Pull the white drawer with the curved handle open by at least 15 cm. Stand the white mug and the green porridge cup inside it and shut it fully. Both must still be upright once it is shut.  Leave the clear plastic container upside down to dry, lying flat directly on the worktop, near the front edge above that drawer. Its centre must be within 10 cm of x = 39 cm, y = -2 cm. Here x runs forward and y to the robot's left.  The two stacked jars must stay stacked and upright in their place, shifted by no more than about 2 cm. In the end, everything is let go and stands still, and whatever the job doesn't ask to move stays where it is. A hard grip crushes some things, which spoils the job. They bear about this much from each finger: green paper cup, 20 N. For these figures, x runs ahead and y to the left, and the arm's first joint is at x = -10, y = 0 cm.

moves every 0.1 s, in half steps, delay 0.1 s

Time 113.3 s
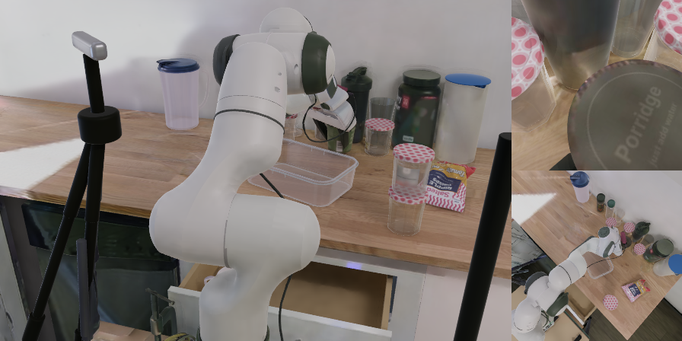C527 R560647602537589528560500420075e509558472

R474344431
R479388443
R482434458
R488476473495496502500
R493498485495496502500
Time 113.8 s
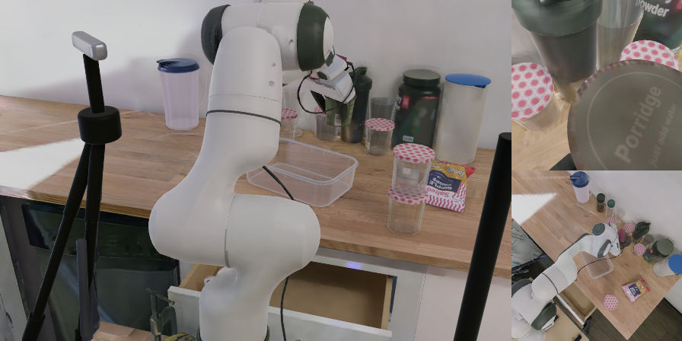C527 R557628594537589528558501419075e507546463

R496500495
R497494501
R498488504
R497488505
R497488505
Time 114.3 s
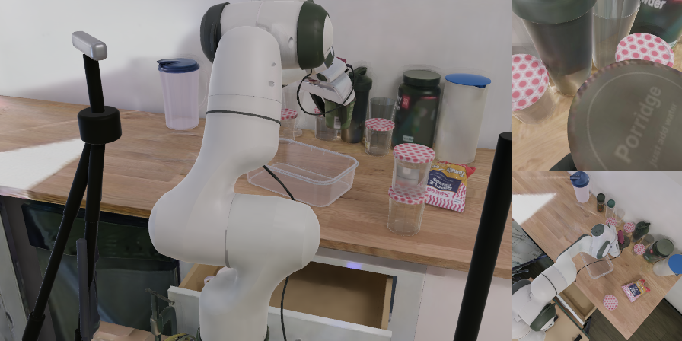C527 R557629592537589527559500419075e506546462

R497488505
R497488505
R497488505
R497490505
R498492504
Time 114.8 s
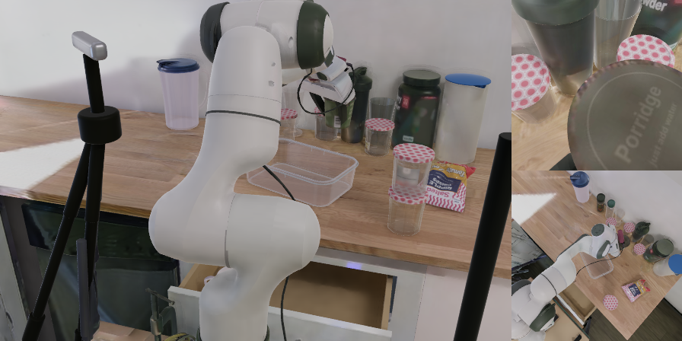C527 R556628592537589527559500420075e506545461

R500496504
R502500505
R503502504
R503502504
R502502505
R502502505
R502502505
R503502504
R503502504
R502502505
R502502505
R495500488502484501500
R488500473502468501500
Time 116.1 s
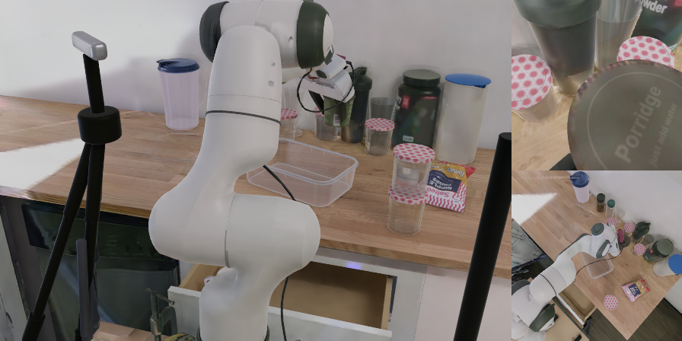C527 R556628592537589527561499421075e507544460

R478500456504456502500
R474500443505450503500
R470498434508448502500
R469498428508446502500
R465498426508446502500
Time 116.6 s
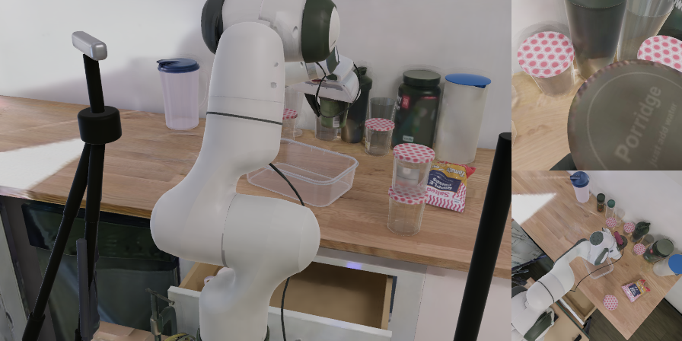C527 R552627586526589537582500443075e508539452

R466498424507446499500
R468496425507446499500
R471496427508448498500
R473494428510448499500
R476494428511448497500
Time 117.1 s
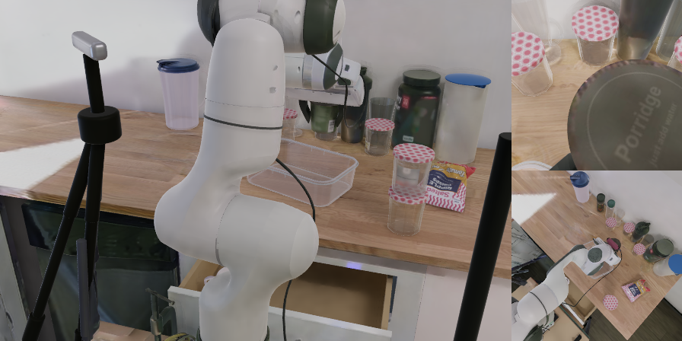C527 R546627575509589545597503476075e507533441

R478494427509450496500
R480494423509450496500
R481496417507452495500
R479496409505450496500
R479496400503452495500
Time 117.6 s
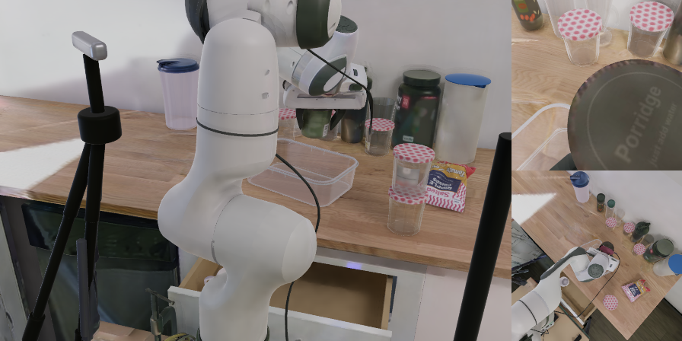C527 R540626564492587549599503512075e504529432

R478494394503454495500
R488496414502468496500
R490496410502472496500
R490498406501474498500
R489500398501474498500
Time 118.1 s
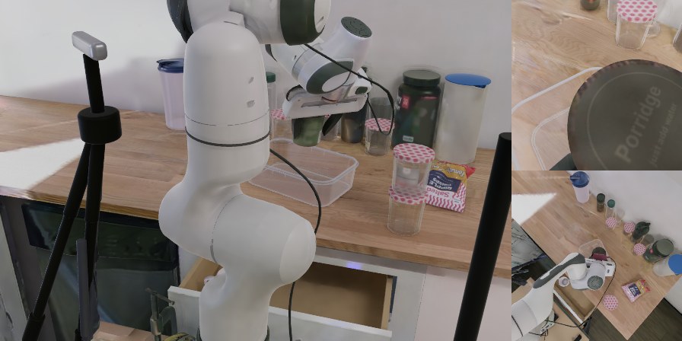C527 R534626549480587546592501539075e499527422

R491500391501478498500
R492498389502484496500
R492498386500486496500
R495498409501492498500
R495498409499498497500
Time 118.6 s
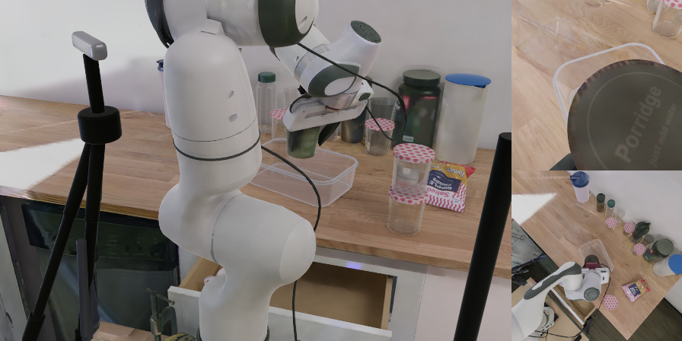C527 R531626532474587541585501553075e493526412

R498500403499500497500
R498502394497502496500
R503502411
R505500407498504495500
R504502402497504494500
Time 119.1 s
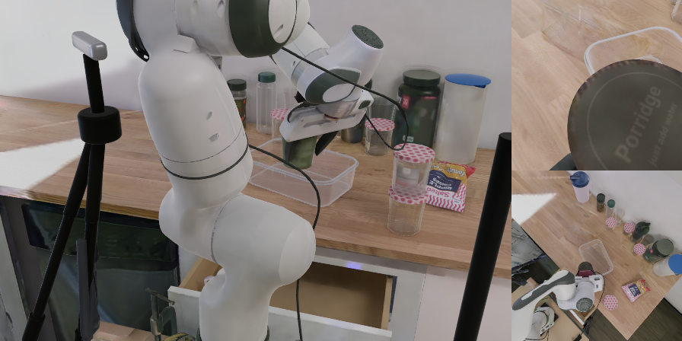C527 R528627518473588539584502555075e487526400

R504502393497504494500
R505502412497504494500
R504500409497504494500
R503502403497504494500
R503502394497506494500
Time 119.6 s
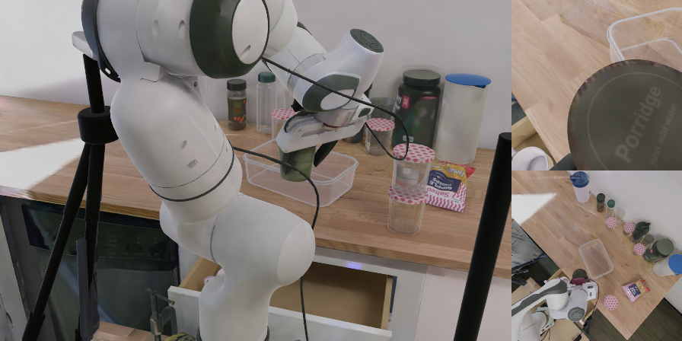C527 R526628503473589536583502556075e479530389

R504500413499506493500
R509502412499506493500
R512506406499506493500
R517510398498506495500
R517508418500506496500
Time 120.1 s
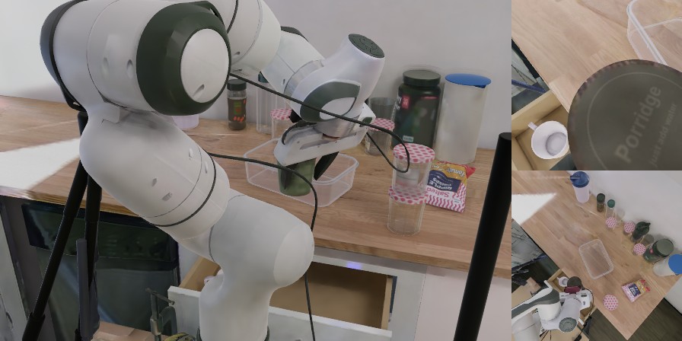C527 R526629487475591533583502556075e470535379

R533516427502506496500
R549524431505506496500
R563534427504504497500e477508505
R552528442e482502513
R560532448
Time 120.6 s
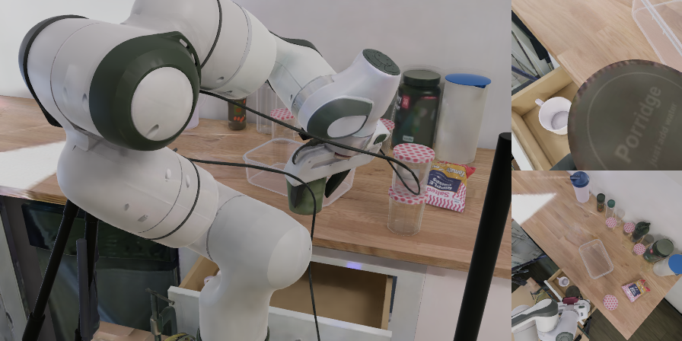C527 R532633475476590535583501556075e465539375

R569536453
R581544451502504501500
R571538461
R579542463
R589544462
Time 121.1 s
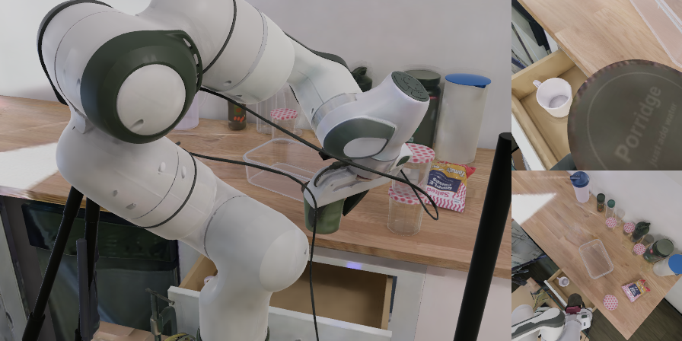C527 R540639467474589537583501556075e467536380

R598546458499504497500
R587538466
R583550465498508499500
R581562464498510499500
R579570463498512499500
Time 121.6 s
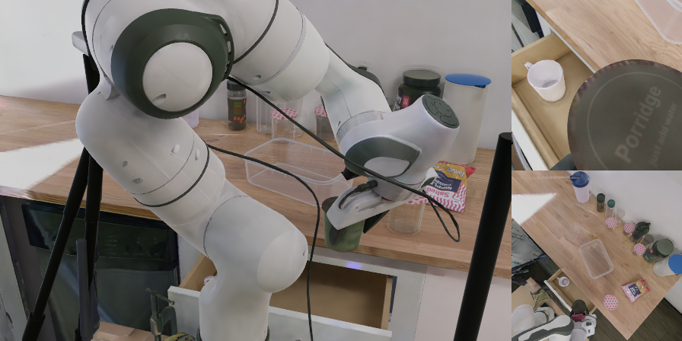C527 R550646462474589538583500556075e477531386

R563584473498516499500
R546594482498522499500
R533584490496520498500
R515590497495520497500
R505594503496522495500
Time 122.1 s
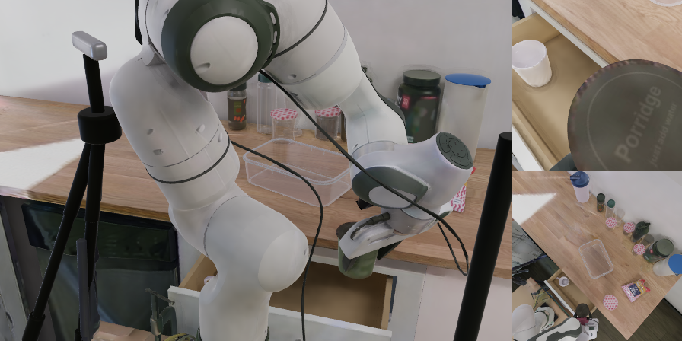C527 R555660459476588541587501549075e489527394

R503582504496520495500
R498588504493520496500
R497592505491520495500
R500582500489518494500
R503582495487518495500
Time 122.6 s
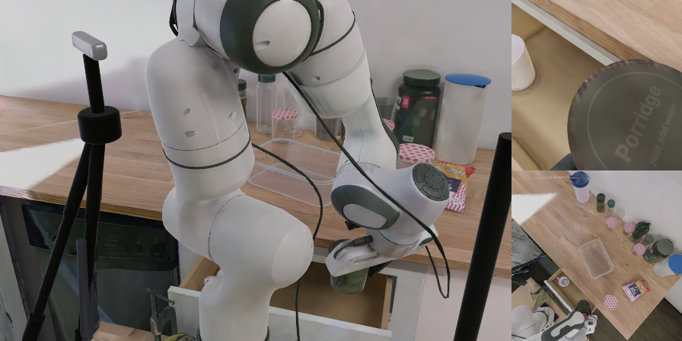C527 R551673463481588544592500540075e500526403

R511580492485520494500
R517580493486524492500
R524582493483524493500
R528582490483524493500
R532576488481522492500
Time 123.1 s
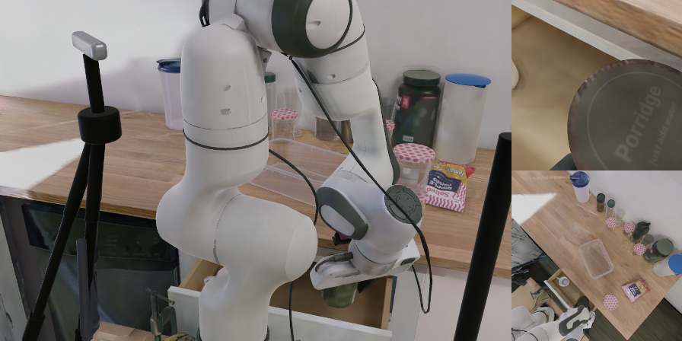C527 R548685466486588544596501528075e509527418

R531570485481520492500
R530552482482514495500
R527544480484512496500
R526538482487512495500
R523534483488514493500
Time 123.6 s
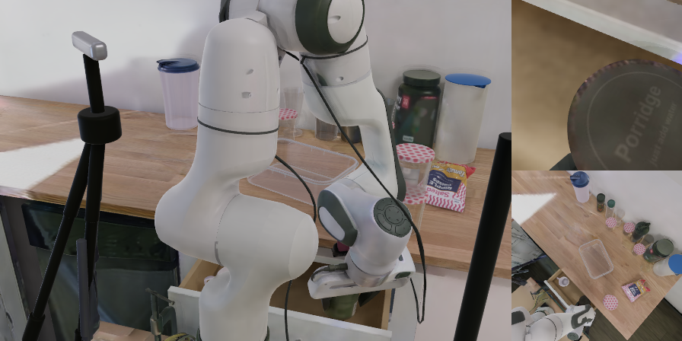C527 R550693467490590542598501521075e514531431

R519534483487512495500
R516534484489512496500
R517534482489512496500
R517530482489510496500
R517524482489508496500
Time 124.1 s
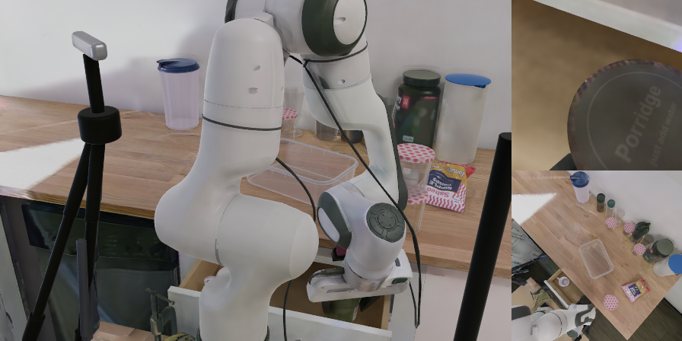C527 R550697468493591541599500516075e516533437

R515520481490506497500
R515514481490506497500
R513512480490504497500
R513510480490504497500
R513510480490504497500
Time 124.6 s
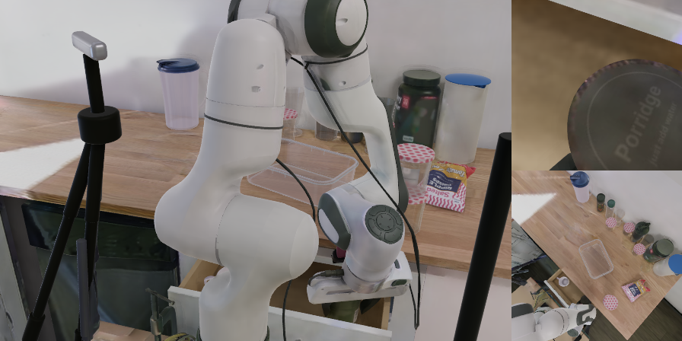C527 R550698468493591540599500515075e517534439

R511510479490504497500
R511512479490504497500
R512512477490504497500
R512512477490506497500
R512510477490506497500
R512510477490504497500
R512510477490504497500
R512510477490504497500
R512510477490504497500
R512510477490504497500
R512510477490504497500
R513510480492504498500
R513506484494504499500
R509504491
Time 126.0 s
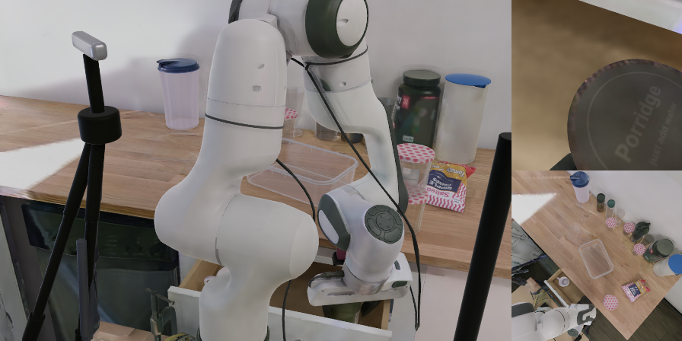C527 R551699466494592538599500515075e517535440

R508500493
R508500493
R507498492
R507498492
R506498494
R506498494498504499514
R506498494498504499509
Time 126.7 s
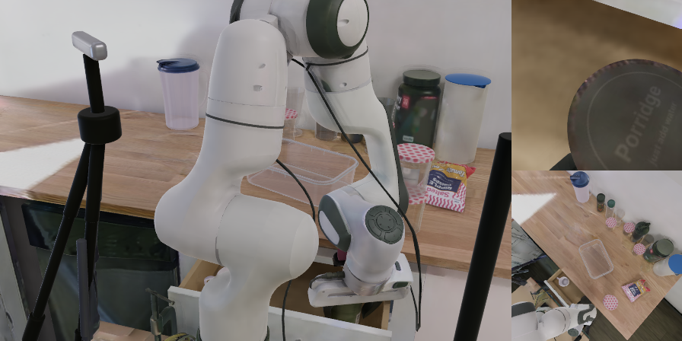C527 R551699466494592538599500514078e517535440

R506498494498504499505
R506498494
R506498494
R506498494
R504498497
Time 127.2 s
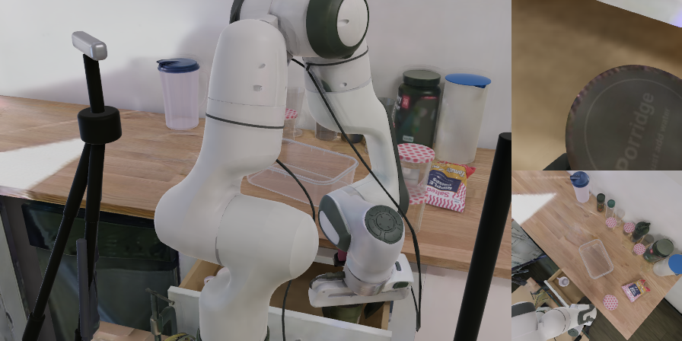C527 R552699466495593537599500513082e517535440

hold
hold
hold
R503480486500496500500
R506462472500490500500
R506448469498490504500
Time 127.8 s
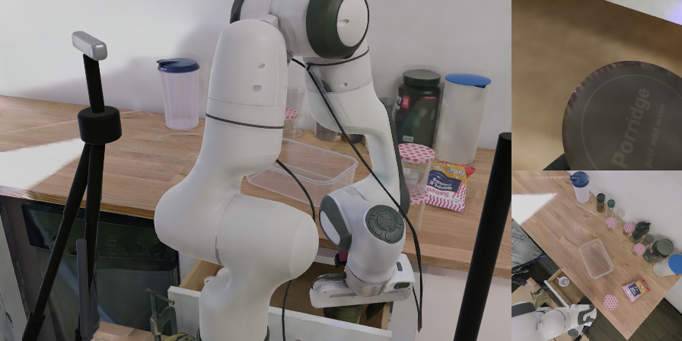C527 R553699464495593536599500515082e517534438

R498438470498492508500
R501434469496494507500
R504432468496496507500
R506436469496498507500
R505442471495500509500
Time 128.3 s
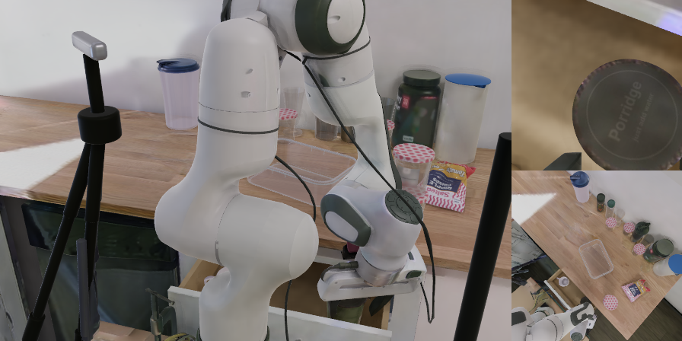C527 R554691460487595529597507522082e514530428

R504446472494502511500
R501448473494502511500
R503450474495504513500
R501450473495504513500
R496436452484506521500
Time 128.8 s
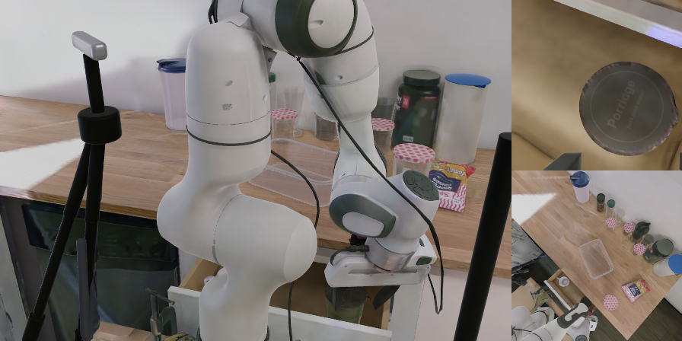C527 R554683457480595523596515522082e509527415

R491422433476506528500
R479426418473512529500
R467436409472516526500
R453450406471518523500
R443460405470518522500
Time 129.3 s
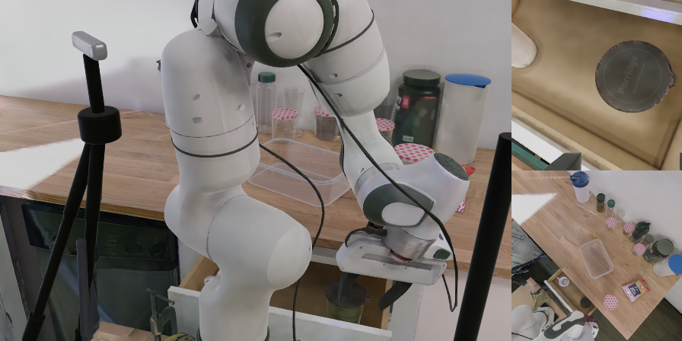C527 R553673444467594511594532511082e502526405

R437466402471518520500
R436470401471518520500
R442506418477516517500
R451540439481514515500
R461568463486510513500
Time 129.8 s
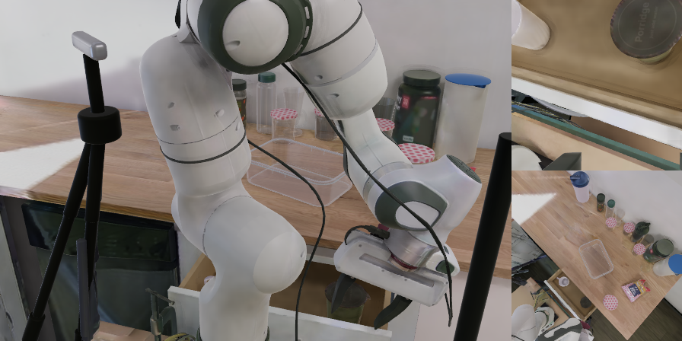C527 R547671431458591503591542495082e499526402

R474588477490508510500
R483578498493508508500
R491560513498506508500
R495536522501504507500
R503518529502502505500
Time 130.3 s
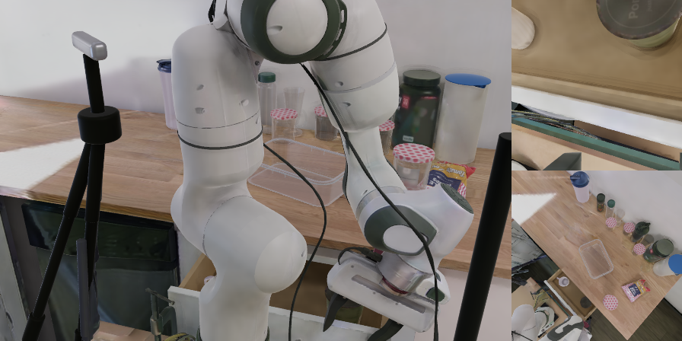C527 R545682432456590504589544487082e508527410

R508508536507502504500
R513504548511504501500
R516504563518506496500
R519504574524506493500
R522504585531510489500
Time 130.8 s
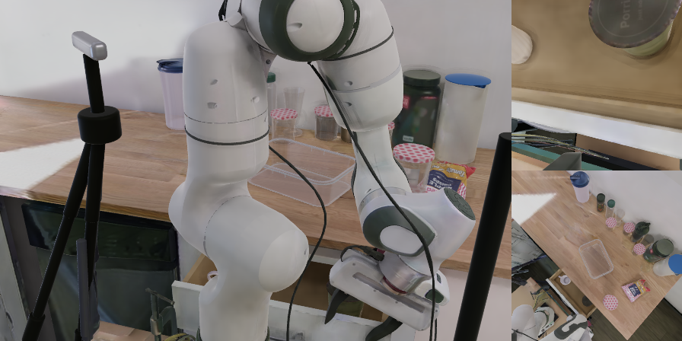C527 R547683440458590515588544484082e512527414

R525504591534512487500
R529502598540512485500
R529502602541514484500
R522500576531508489500
R524500577529506489500
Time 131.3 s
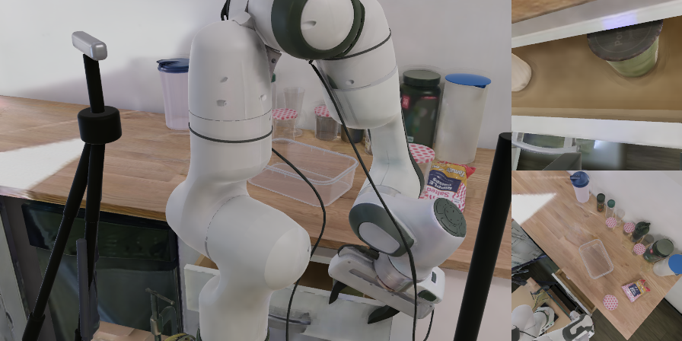C527 R551684457470586540590540482082e514528418

R524502581532508488500
R525502591536510488500
R526500594536510488500
R522498576527504492500
R521498571523502495500
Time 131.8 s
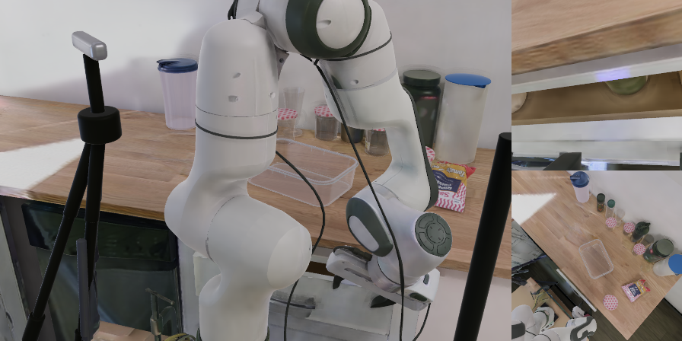C527 R555685469481580557591536480082e517530423

R517496564521500495500
R513498560519500494500
R509498550515498497500
R506496547513496498500
R507496542513496498500
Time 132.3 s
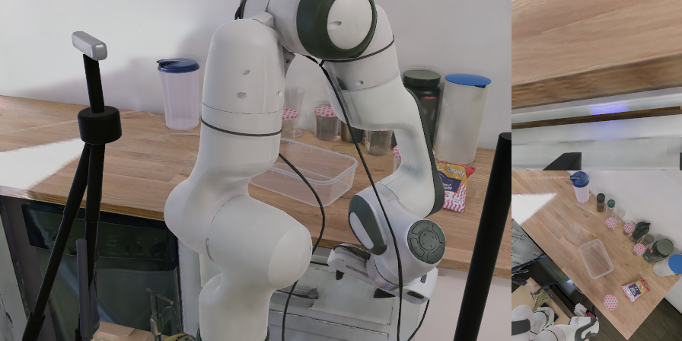C527 R558685476485576563592535480082e519531427

R507496542513496498500
R507496542513496498500
R507496542511496497500
R507496542510496499500
R504496539510496499500
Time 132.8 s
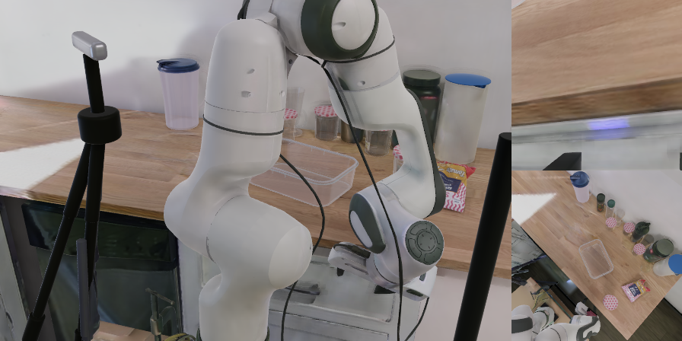C527 R559685479487575565592534480082e520532428

R502496533510496499500
R501496528509496500500
R500494525509496500500
R500494525509494500500
R500494525509494500500
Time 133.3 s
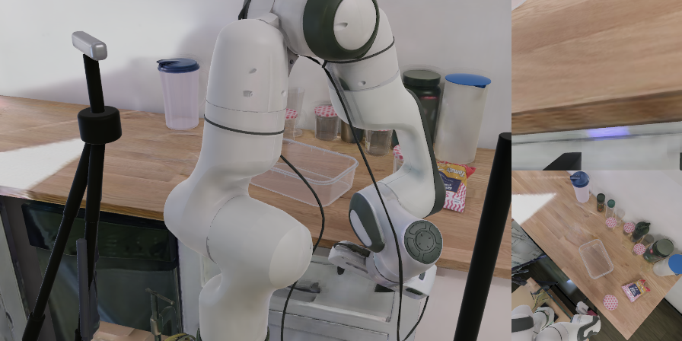C527 R559685480487575565592534479082e520532429

R500494525509494500500
R500494525509494500500
R500494525509496500500
R497486496497484496500
R494478465487474495500
R495476463485474494500
R492466443481474494500
R486460429474472493500
R480464437480478496500
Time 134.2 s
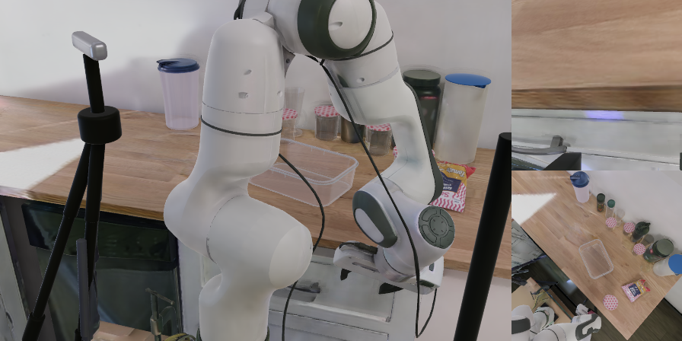C527 R560684473481582553596528491082e517530425

R475456445482482495500
R470450450484486496500
R469446449481486497500
R469440449480488496500
R469430460482494495500
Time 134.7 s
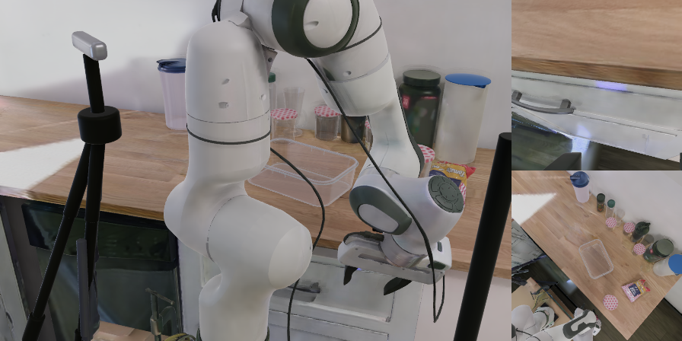C527 R560677465478590539597524498082e508527415

R467420473483500493500
R465414481483504493500
R463412484483506493500
R449390493481508494500
R441372500478510495500
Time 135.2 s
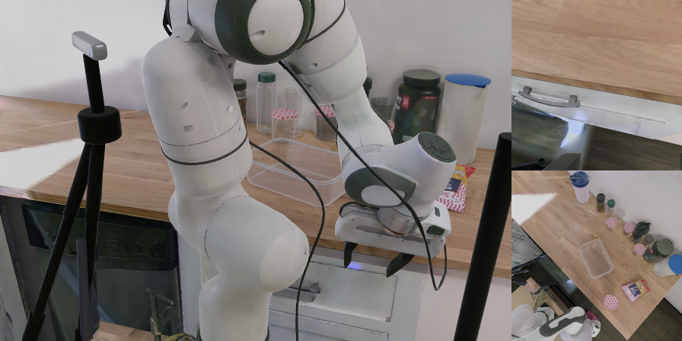C527 R558662465484594529598519494082e491527402

R427362513476510494500
R420362522475510491500
R417368530476508489500
R419376536476508489500
R425386546475508491500
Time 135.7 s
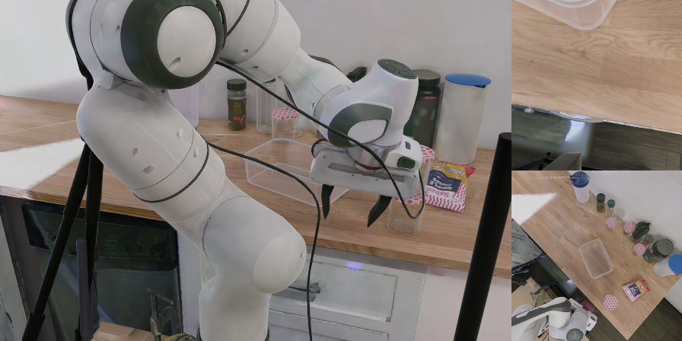C527 R546636475490597521598513487082e469532392

R431392556474510493500
R453416561475512496500
R473438563476514498500
R489456562477516501500
R498476545479514505500
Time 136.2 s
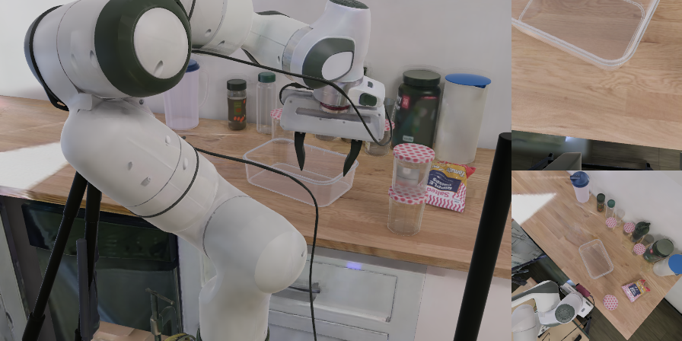C527 R536618491497599515598507480082e463534391

R514492549481516506500
R529500555481518506500
R537504566481522506500
R535506553481518506500
R541514559484518505500
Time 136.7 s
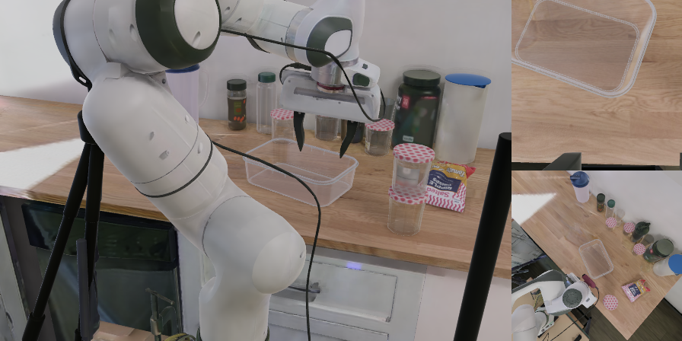C527 R538615503496599512595508469082e470530401

R548520563485520506500
R553524570486522504500
R546522557486518504500
R549524561488518505500
R552524567489520503500
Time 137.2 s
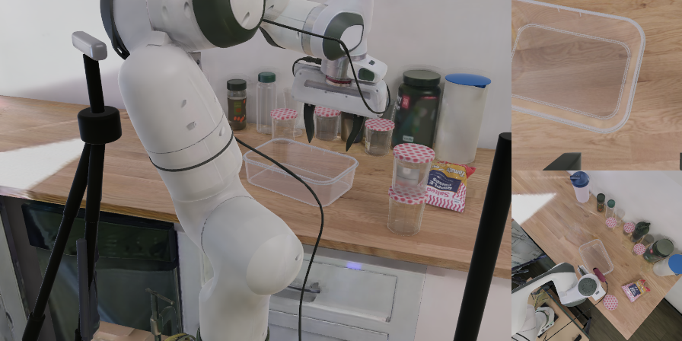C527 R544617516494599509590510458082e482527413

R554524573489522503500
R547524560489518503500
R543522555491516504500
R540520547492514502500
R538518539490512501500
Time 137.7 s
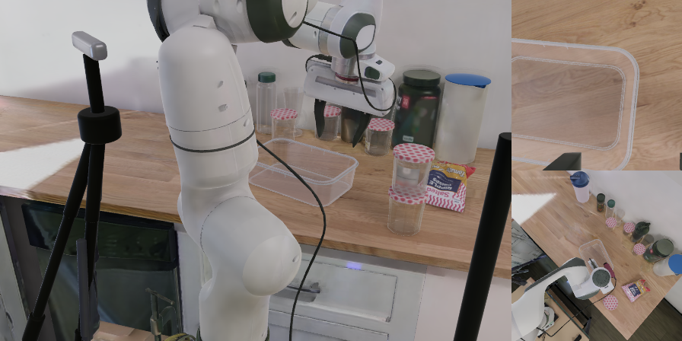C527 R550619528493599509585511448082e495526422

R535518533490510501500
R530516525491510500500
R526516519493508501500
R523514512493506501500
R522514510491506500500
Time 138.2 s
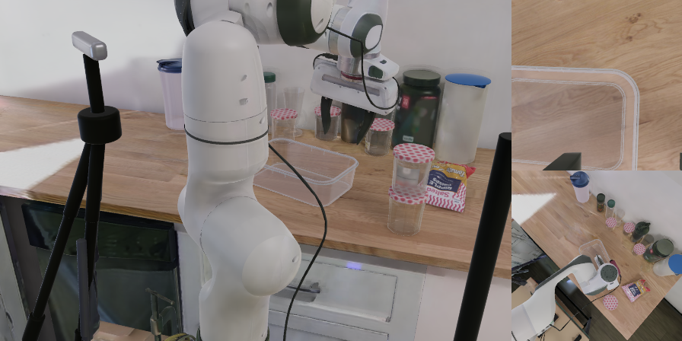C527 R553620535492599509582511444082e502528427

R521512507491506500500
R521514507491506500500
R517512502491504500500
R515512497491502500500
R511512492491502500500
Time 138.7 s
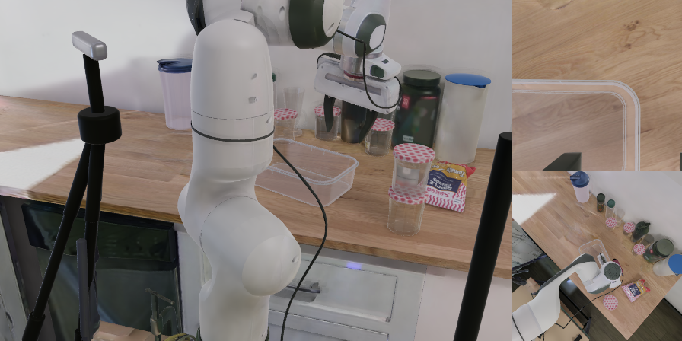C527 R555621538492599509580511442082e505528429

R508510489491502500500
R509510487491502500500
R509510484491500500500
R509510484491500500500
R509510484491500500500
R509510484491500500500
R509510484491500500500
R509510484491500500500
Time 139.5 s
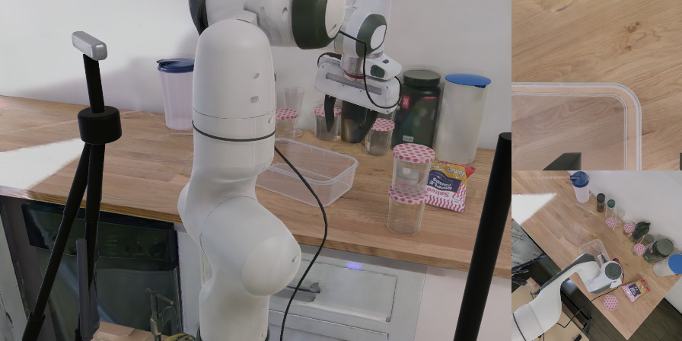C527 R556621538493599509580511441082e506529429

R508510486491500500500
R504506489493500501500
R501502494
R498500495
R498498495
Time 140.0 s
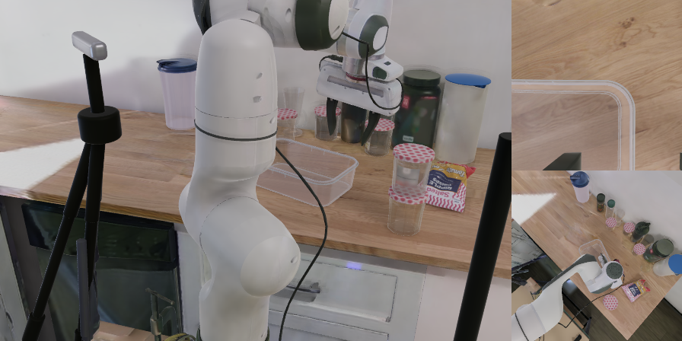C527 R557622537493600506580510441082e507529430

R498498495
R498498495
R498500495
R498500495
R500500496
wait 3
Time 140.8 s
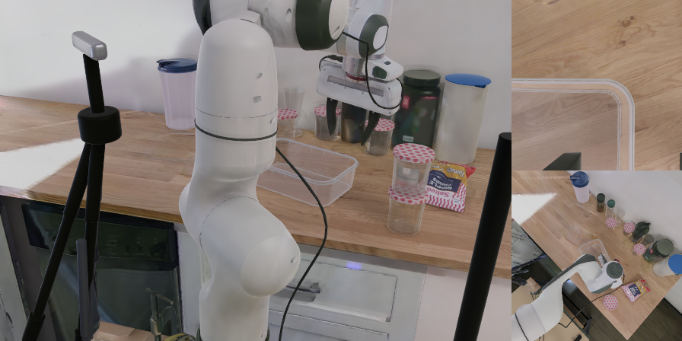C527 R557622537493600505580509441082e507529430

hold
hold
hold
R508528502500502500468
R518556505500504500468
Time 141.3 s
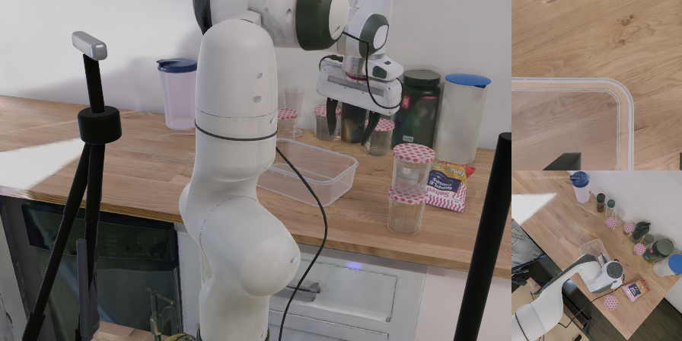C527 R557622536493600505580509441068e509529430

R525580509502504501482
R523598512
R517608511504504497500
R510602508
R504576505
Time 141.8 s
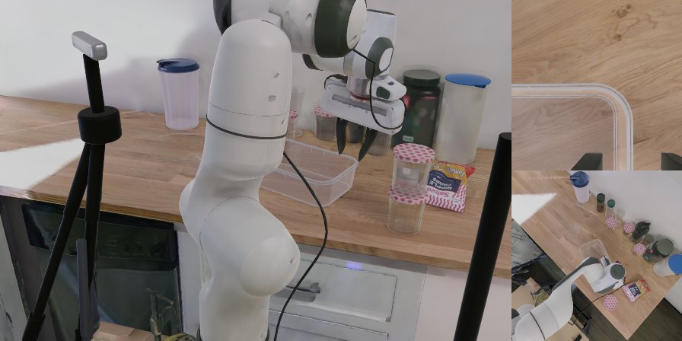C527 R560638538491600503579509439050e515532434

R497562505
R495550504505500496500
R494548503505500496500
R495544502
R497540501
